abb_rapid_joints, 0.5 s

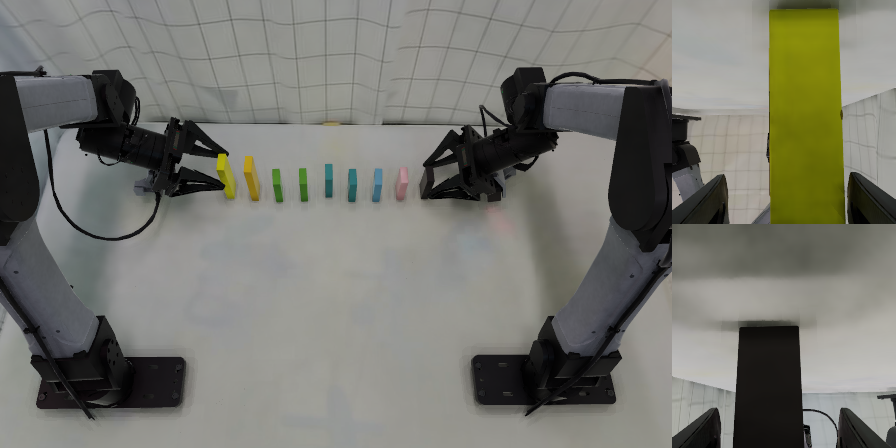R joints 2 110 64 -42 -47 93, 322 -177 54, -1 73 -68, -100 0 2, 58. L joints 3 112 66 -51 60 -82, 318 180 86, -2 -87 -49, 100 -2 -1, 58. Camera -91 4 738, 43 -2 -90, -1 -100 2
T_ROB_R: MoveAbsJ [2.1,110.2,63.7,-42.4,-46.8,92.8], vmax, fine, tool0;
T_ROB_R: g_MoveTo 58.0;
T_ROB_L: MoveAbsJ [2.7,111.5,65.8,-51.3,60.0,-82.4], vmax, fine, tool0;
T_ROB_L: g_MoveTo 57.8;

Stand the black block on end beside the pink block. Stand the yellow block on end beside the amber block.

T_ROB_R: MoveAbsJ [-3.6,111.7,66.0,-49.3,-46.7,83.8], vmax, fine, tool0;
T_ROB_R: g_MoveTo 58.4;
T_ROB_L: MoveAbsJ [7.0,104.0,71.3,-70.9,60.8,-72.4], vmax, fine, tool0;
T_ROB_L: g_MoveTo 58.3;
